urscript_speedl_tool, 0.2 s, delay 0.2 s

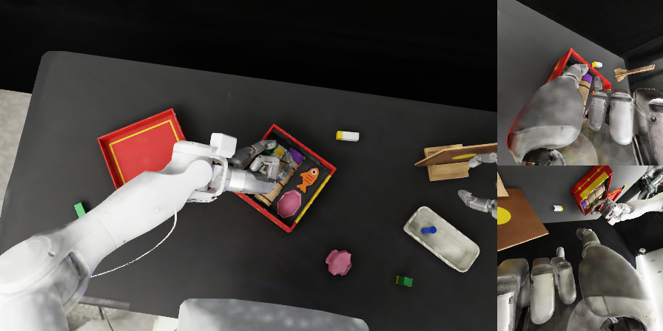R 408 791 124, -59 77 26, -41 0 -91, 47, tips -54 -66 198, -50 -124 198, -26 -77 96, -8 -80 90, 10 -87 79. L 69 925 213, 63 26 73, 76 -1 -65, 25, tips -47 78 193, -45 111 193, -25 79 99, -6 81 93, 14 87 84. Camera 1030, 0 98 19, 100 0 0

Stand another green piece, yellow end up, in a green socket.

speedl(in_tool([0.000, 0.000, 0.000, 0.00, 0.00, 0.00]), a=5) # right
rq_move(126) # right
set_thumb([0.000, 0.000, 0.000]) # right
set_index([0.000, 0.000, 0.000]) # right
set_middle([0.000, 0.000, 0.000]) # right
set_ring([0.000, 0.000, 0.000]) # right
set_little([0.000, 0.000, 0.000]) # right
speedl(in_tool([0.056, 0.028, -0.026, -0.42, 0.11, 0.72]), a=5) # left
rq_move(182) # left
set_thumb([0.000, 0.000, 0.000]) # left
set_index([0.000, 0.000, 0.000]) # left
set_middle([0.000, 0.000, 0.000]) # left
set_ring([0.000, 0.000, 0.000]) # left
set_little([0.000, 0.000, 0.000]) # left
